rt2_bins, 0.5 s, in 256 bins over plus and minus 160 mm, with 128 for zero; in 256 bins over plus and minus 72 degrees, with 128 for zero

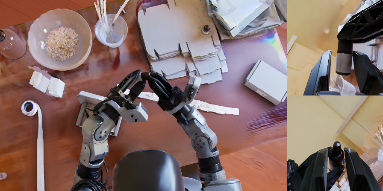R 297 -28 226, 74 57 34, 58 -29 -76, 20. L 298 -1 223, 69 -71 -13, -50 -34 -80, 28. Camera 118 11 1029, 16 -2 -99, -12 -99 0

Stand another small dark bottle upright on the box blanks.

0 128 128 128 128 128 128 229 116 142 130 128 128 129 169
